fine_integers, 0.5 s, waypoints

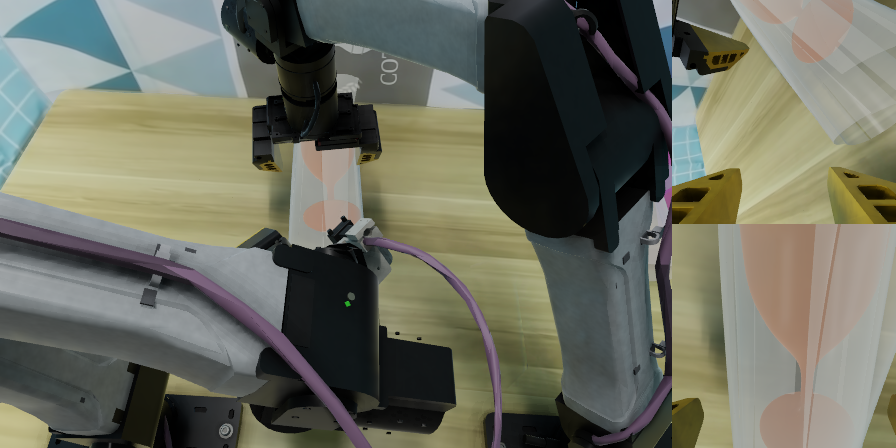R 311 64 97, 12 0 -99, 13 -99 2, 94. L 131 85 139, 77 23 -59, -40 -55 -73, 44. Camera -84 3 551, 55 6 -83, 6 -100 -3
31108,6446,9688,31170,2129,1850,9394,13094,8533,13898,-21616,9815,-9096,4433

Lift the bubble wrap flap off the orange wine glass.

31081,517,12670,31232,2437,2515,8155,12028,6303,10146,-18420,11048,-9366,3183
